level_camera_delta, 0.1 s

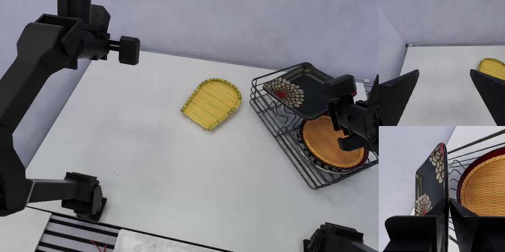R 389 523 403, 6 64 77, 39 70 -60, 5. L -199 426 527, 15 64 75, 98 1 -20, 86. Camera 709, 0 84 55, 100 -1 0

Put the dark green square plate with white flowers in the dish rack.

R541497451497508498495 L500500500
